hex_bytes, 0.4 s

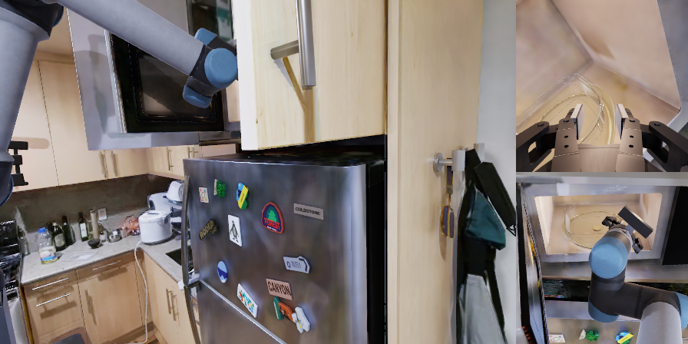R 88 -139 858, 79 42 45, 21 49 -84, 36. Camera -3, -1 13 99, 100 6 0

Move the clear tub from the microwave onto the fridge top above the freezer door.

7E57FD99480080080092B
